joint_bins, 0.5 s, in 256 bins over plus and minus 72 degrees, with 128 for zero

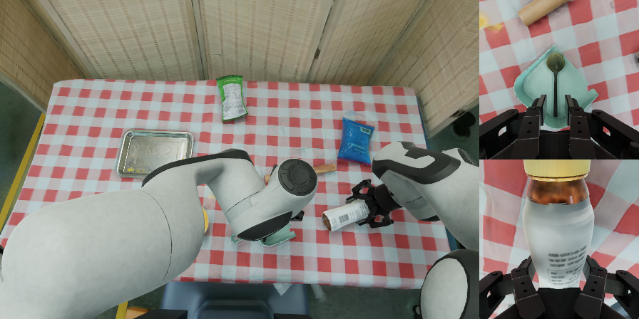R joints -9 21 -14 -134 30 131 -24, 412 -376 41, -15 39 -91, -93 -36 0, 58. L joints -4 19 -40 -130 21 143 -86, 384 -122 106, 0 0 -100, -31 -95 0, 24. Camera 231 -25 878, 37 1 -93, 4 -100 1

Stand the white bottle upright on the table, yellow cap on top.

129 115 126 127 120 118 136 54 125 127 131 128 126 128 129 71
